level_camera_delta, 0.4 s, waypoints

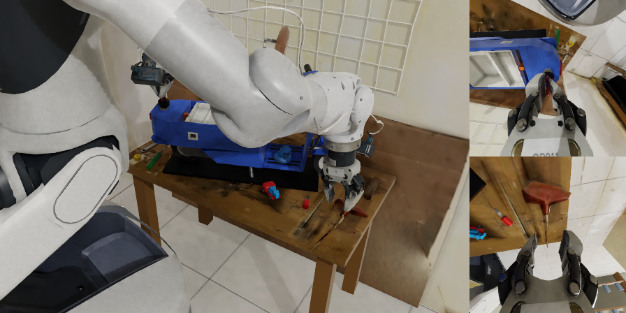R 237 614 746, 11 99 -5, 75 -12 -65, 45. L -192 477 1018, 1 100 -3, -98 2 20, 4. Camera 684, 0 55 84, 100 0 0

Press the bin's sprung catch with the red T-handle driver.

R504506500496501501501 L500500500500500500496
